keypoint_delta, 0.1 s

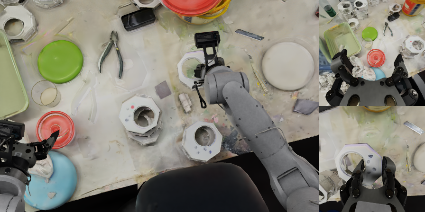R 150 1180 330, -7 88 48, 99 1 13, 50. L -331 1036 125, 10 54 83, 99 3 -13, 121. Camera 1286, 0 99 17, 100 0 0

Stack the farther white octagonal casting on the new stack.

R514494468517500492431498495
